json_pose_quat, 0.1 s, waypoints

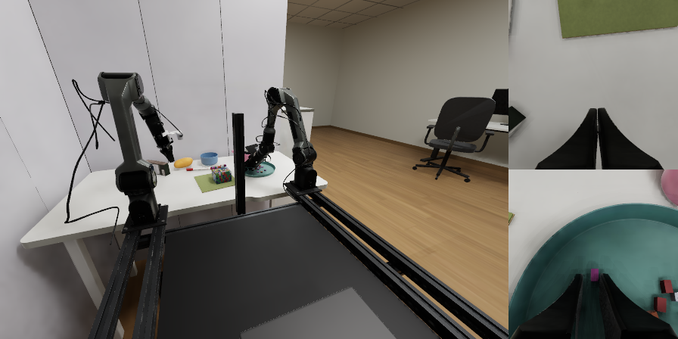R 346 -172 15, 65 24 -72, 36 -93 0, 15. L 315 217 136, -1 -25 -97, -100 -5 3, 0. Camera -613 165 442, 85 -34 -39, -37 -93 0
{"right": {"position": [0.346, -0.172, 0.015], "rotation": [0.066, -0.912, -0.169, -0.367], "gripper": 0.015}, "left": {"position": [0.315, 0.217, 0.136], "rotation": [0.096, 0.719, -0.683, 0.082], "gripper": 0.000}}

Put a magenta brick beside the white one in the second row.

{"right": {"rotation": [0.067, -0.912, -0.170, -0.368], "gripper": 0.013}, "left": {"rotation": [0.096, 0.719, -0.683, 0.084]}}
